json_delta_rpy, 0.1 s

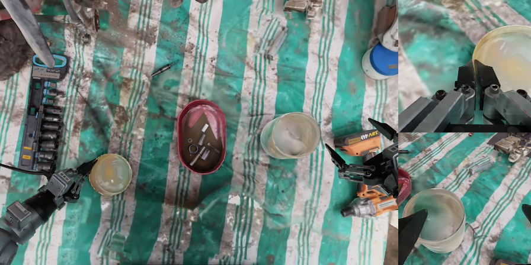R 359 -309 216, 69 36 -63, 50 -86 6, 101. L 298 265 19, 61 -51 -60, -65 -76 -1, 3. Camera 299 1 856, 9 -1 -100, 0 -100 1

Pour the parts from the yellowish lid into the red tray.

{"right": {"grip": 1.00}, "left": {"position": {"x": 0.0, "y": 0.0, "z": -1.3}, "grip": 0.00}}
